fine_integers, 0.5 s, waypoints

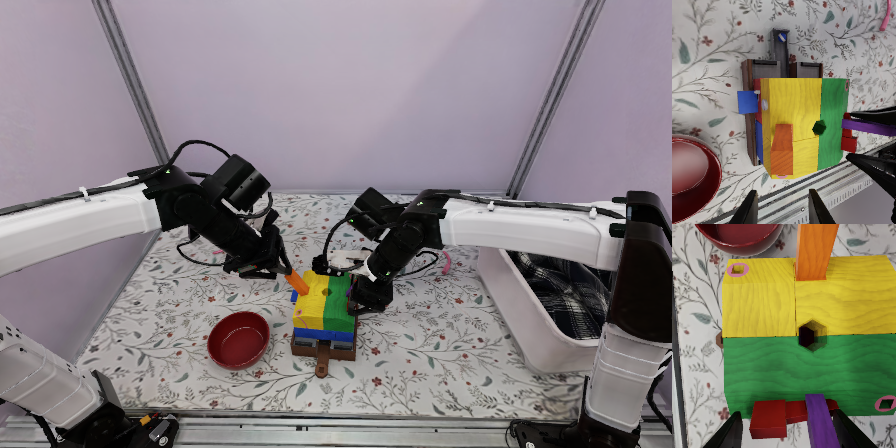R 213 -18 137, 4 42 -91, 99 -10 0, 61. L 227 125 198, 18 -47 -87, -8 -88 46, 34. Camera -172 9 649, 77 2 -64, 2 -100 -1
21263,-1819,13692,-20891,-18852,-4628,6080,22698,12476,19805,26425,-460,2625,3396

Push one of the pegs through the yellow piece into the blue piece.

21394,-2131,14689,-20698,-18852,-4804,6148,22694,12483,19746,26474,-368,2746,3402
